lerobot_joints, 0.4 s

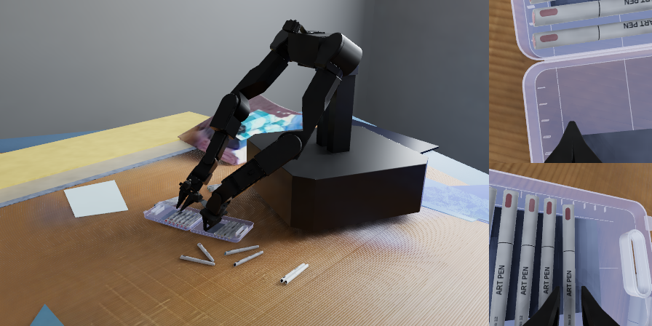R joints -44 1 114 -21 -67 -8 0, 543 -80 35, 65 22 -73, 65 -66 38, 18. L joints 33 -4 -32 26 -5 -30 -20, 483 96 15, 30 -31 -90, -79 -61 -6, 0. Camera 908 1682 881, -32 -88 -34, -94 35 0
{"right_j1.pos": -44.2, "right_j2.pos": 1.2, "right_j3.pos": 114.5, "right_j4.pos": -20.9, "right_j5.pos": -67.0, "right_j6.pos": -8.0, "right_j7.pos": -0.4, "right_grip.pos": 18, "left_j1.pos": 32.6, "left_j2.pos": -4.0, "left_j3.pos": -31.9, "left_j4.pos": 25.5, "left_j5.pos": -4.8, "left_j6.pos": -29.8, "left_j7.pos": -20.3, "left_grip.pos": 0}

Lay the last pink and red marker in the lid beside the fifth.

{"right_j1.pos": -47.5, "right_j2.pos": 4.4, "right_j3.pos": 113.2, "right_j4.pos": -27.5, "right_j5.pos": -67.1, "right_j6.pos": -10.1, "right_j7.pos": -1.8, "right_grip.pos": 21, "left_j1.pos": 33.4, "left_j2.pos": -3.6, "left_j3.pos": -31.6, "left_j4.pos": 24.2, "left_j5.pos": -4.7, "left_j6.pos": -30.0, "left_j7.pos": -21.9, "left_grip.pos": 0}
